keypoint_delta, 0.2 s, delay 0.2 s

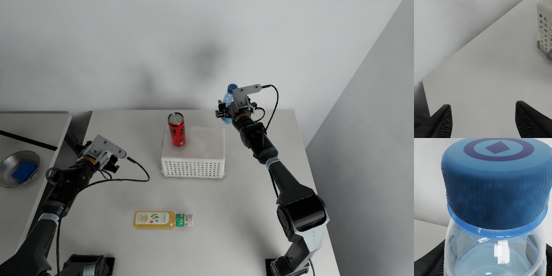R 92 677 615, -27 40 88, 96 0 29, 66. L -331 735 445, 6 59 80, 82 42 -38, 59. Camera 959, 1 83 56, 100 -2 0

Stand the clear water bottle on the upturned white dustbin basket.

R433510444502498488416499481 L401523497426546452454542452
